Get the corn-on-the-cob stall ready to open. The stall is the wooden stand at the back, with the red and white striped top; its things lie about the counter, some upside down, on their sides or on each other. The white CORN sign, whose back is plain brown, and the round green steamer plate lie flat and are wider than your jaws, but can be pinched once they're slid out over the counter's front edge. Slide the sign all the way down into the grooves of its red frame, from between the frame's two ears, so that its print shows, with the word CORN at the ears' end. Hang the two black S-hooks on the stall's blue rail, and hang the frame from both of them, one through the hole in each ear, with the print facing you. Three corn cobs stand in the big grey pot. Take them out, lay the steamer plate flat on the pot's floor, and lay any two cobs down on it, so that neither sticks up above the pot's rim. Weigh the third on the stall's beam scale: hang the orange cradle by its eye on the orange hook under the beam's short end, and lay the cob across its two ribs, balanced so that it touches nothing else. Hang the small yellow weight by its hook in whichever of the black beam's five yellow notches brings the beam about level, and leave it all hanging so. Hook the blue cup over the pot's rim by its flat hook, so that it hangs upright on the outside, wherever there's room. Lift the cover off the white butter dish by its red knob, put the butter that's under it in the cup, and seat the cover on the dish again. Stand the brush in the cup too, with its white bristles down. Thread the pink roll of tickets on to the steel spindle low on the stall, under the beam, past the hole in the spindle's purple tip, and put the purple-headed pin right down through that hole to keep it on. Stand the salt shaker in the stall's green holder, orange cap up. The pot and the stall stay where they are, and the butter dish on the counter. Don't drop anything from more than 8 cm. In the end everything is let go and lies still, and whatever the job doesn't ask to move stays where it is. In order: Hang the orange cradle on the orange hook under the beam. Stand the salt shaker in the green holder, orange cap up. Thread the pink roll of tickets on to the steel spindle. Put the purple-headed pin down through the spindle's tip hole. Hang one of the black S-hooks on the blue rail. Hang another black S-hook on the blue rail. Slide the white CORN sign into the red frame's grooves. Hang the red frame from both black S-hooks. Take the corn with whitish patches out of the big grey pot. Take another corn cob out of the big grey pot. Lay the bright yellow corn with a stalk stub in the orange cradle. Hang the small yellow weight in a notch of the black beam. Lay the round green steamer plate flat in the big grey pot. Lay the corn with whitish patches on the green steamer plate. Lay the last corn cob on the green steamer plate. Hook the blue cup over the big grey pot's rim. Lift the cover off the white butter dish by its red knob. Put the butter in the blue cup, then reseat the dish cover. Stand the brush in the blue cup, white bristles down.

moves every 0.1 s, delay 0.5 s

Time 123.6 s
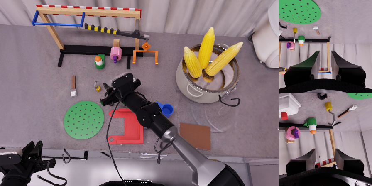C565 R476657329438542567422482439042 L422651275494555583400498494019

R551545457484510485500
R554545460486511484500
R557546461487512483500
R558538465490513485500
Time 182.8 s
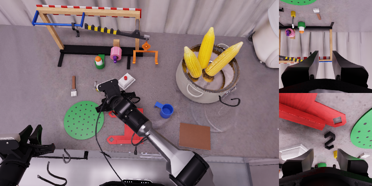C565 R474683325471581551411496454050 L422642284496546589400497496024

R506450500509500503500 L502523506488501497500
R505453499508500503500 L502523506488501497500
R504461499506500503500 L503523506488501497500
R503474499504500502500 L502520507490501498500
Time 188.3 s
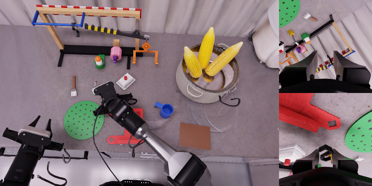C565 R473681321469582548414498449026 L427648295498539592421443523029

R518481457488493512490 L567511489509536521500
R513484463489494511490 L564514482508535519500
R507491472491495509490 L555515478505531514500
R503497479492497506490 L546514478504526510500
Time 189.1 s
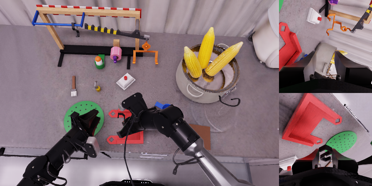C565 R493662294447583519429469436026 L470657298555534577501408539032

R496507493493499502490 L496493502501497498500
R496507493493499502490 L494491504501495497500
R496507494494499502490 L493491505501494497500
R497507496495500501490 L493491505500494497500
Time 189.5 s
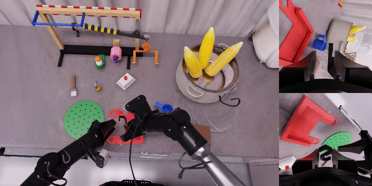C565 R494660291445581518431467435026 L483663290571538559521409535032

R499506498497500500490 L493492504500495498500
R500503499 L494493503501496498500
L496494502501497499500
L497496502
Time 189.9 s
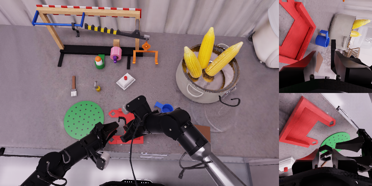C565 R493660290443581515432464436026 L483663289572539557523409534032

L498499501
hold
hold
hold
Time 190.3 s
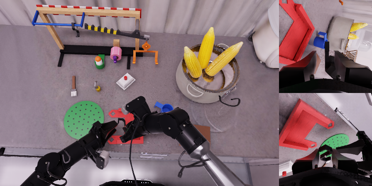C565 R493662289443581513432462437026 L482662290571538560519408535032

L506502505
L511505510500500499500
L513507513
L511507512
L510505510
L510503508
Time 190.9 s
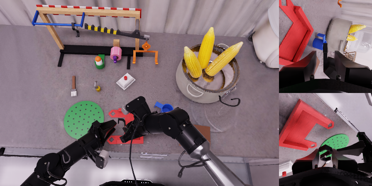C565 R493662289443581513432462437026 L482662290570537561519408535032

L511503507
L511502506
L509501505
L508500504
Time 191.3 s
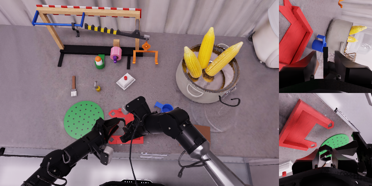C565 R493662289443581513432462437026 L484664293569537562518408535032

L509500504
L508499502
L507498501
L506497500501502498500
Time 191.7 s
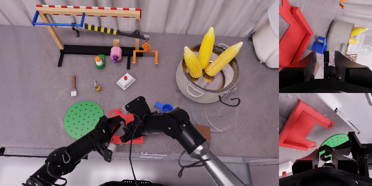C565 R493662289443581513432462437026 L487665296569538562518409536032

L506497500501502498500
L506497500501503499500
L506497499501503499500
L505497499501503499500
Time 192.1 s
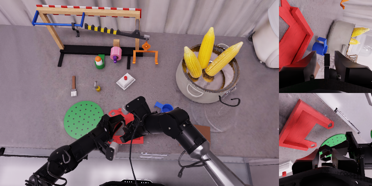C565 R493662289443581513432462437026 L487666296568539562519409537032

L504497498
L503497499501501498468
L501498500501500499468
L500499500501500500483
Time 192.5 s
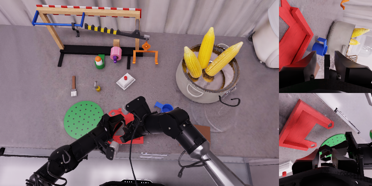C565 R493662289443581513432462437026 L488666297568539562518409537032

L500500500500500500492
L500500500500500500492
L500499500500500499492
hold
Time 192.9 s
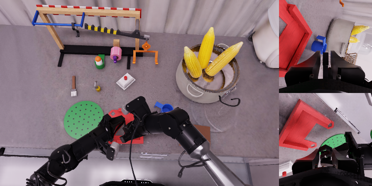C565 R493662289443581513432462437026 L489666296570538561519408535013

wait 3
R500500500500500500516
R500500500500500500516
R500500500500500500513
hold
L499502500
L499502500
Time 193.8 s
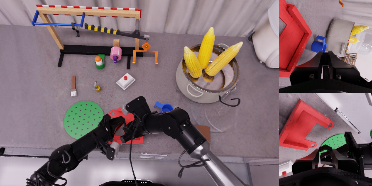C565 R493662289443581513432462437027 L489666297570537561518408535009

L499502500
L498502500
L498502500
R505492499 L499502500
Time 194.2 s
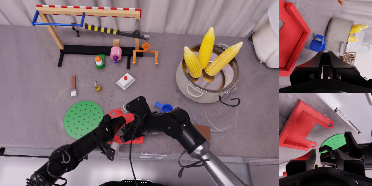C565 R493662289443581513432462438041 L489665296571536561518408535009

R511485498 L499502500
R519474497 L499502500
R524466498
R536467504504505501500
R547472509506509501500
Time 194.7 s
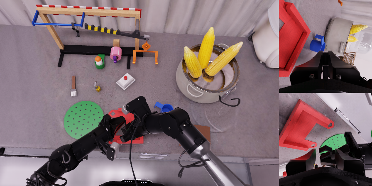C565 R493662289443581513432462438041 L489665296571536561517408535009

R559479513509514500500 L495494515497494495492
R567486515510517499500 L490487531495489490492
R571492513511519499500 L482477549493483483492
R572493512513520499500 L477469559492479477492
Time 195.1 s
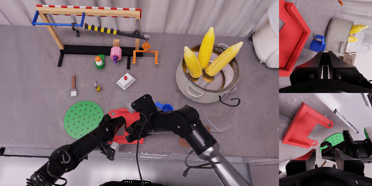C565 R499655288443581513432461438041 L489665296571536561517408535009

R572496507513521497500 L472464561492478474492
R572498504514521496500 L469463560493479473492
R572502499513522495500 L464462557495480472492
R572505495513523494500 L461462555497481472492
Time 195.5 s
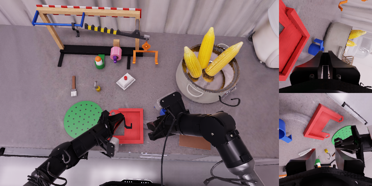C565 R518647290445579528423465446041 L488665302568536564511409540009

R571509490513525493500 L458461552498481471492
R571512486513525492500 L457458550500482471492
R566515483512525491500 L454456547502483471492
R563517480512525489500 L451456544504484471492
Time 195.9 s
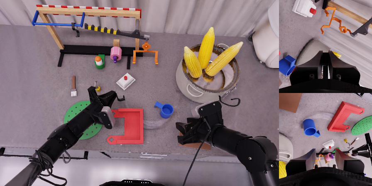C565 R541644289455574550412473461041 L480656322558528577477415548009

R552516479510523490500 L447456540505485471492
R545515478509520489500 L446455537506486472492
R535512483507516491500 L444453533508487472492
R529511488506514492500 L443452529510487473492
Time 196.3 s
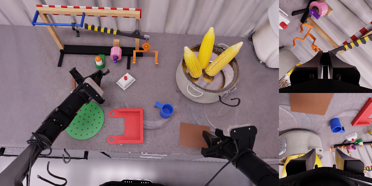C565 R566647279479567572402484486041 L464648344542519589439433543009

R520507497503509495500 L443454524511488474492
R515503504501506497500 L443455521512489475492
R513502508500504498500 L449457516512491478492
R512501509500504499500 L456457511512492481492
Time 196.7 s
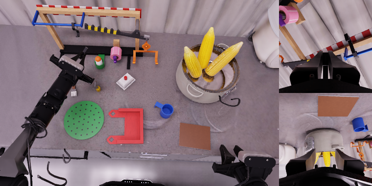C565 R577650269500559581400494504041 L448644358528512595417453530009

R511501509500503499500 L467457505512495486492
R511501509500503499500 L475458501512497490492
R509502508 L488460497511499495492
R506502505 L497461495511500499492
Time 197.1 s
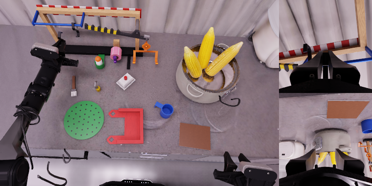C565 R580652265509555583401499511041 L425639372510505599402482511009

R503501502 L503460493511501502492
R501500501 L505459493511502503492
L506458493510502503492
L506458492510502503492
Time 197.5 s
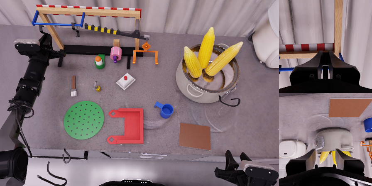C565 R581652266510555583401499513041 L414639375502502600400497502009

L506464493509502503492
L505472493507502503492
L503483496504501502492
L501494498
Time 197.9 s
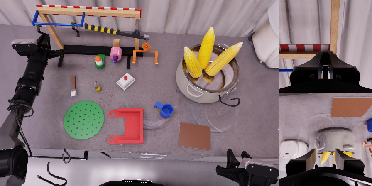C565 R583653267512555583401500514041 L413638376501501600400499501009

hold
L500503500
L500503500
L500503500
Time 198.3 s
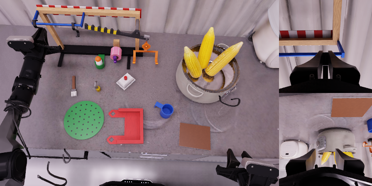C565 R583653267512555583401500514041 L414630375503494600400498503009

L500502500
L500502500
L500502500
hold
L500502500
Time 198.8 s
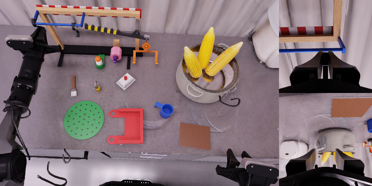C565 R583653267512555582401500514041 L414628374503493600400497503009

L500502500
L500502500
L500502500
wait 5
L499508503498500499492
L498516505496499499492
L498517509496499499492
L498517512496500499492
L499513514
L499507513
L500502509
L500501506
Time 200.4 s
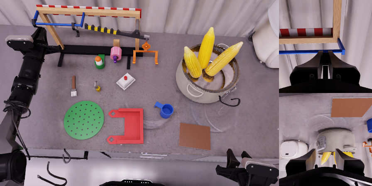C565 R583653267512555582401500514041 L414630375502495600400497502009

L500501504
L500502504
L500502504
L500502504
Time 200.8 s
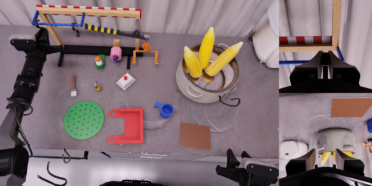C565 R583653267512555582401500514041 L414633378502498600400498502009

L500502503
hold
hold
hold
